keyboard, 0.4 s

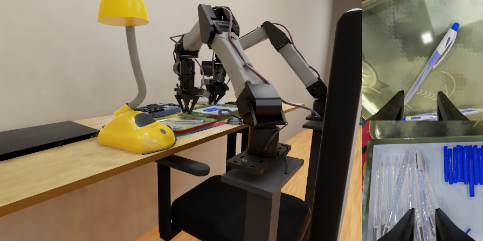R 149 133 1073, -28 86 -44, -78 7 63, 20. L 23 147 920, -1 100 -1, 50 -1 -86, 33. Camera 198, 0 20 98, 100 0 0

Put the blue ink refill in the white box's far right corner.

R> d9 f4 w30 i6 e19 l9 z7 L> a1 r1 q43 j1 z9
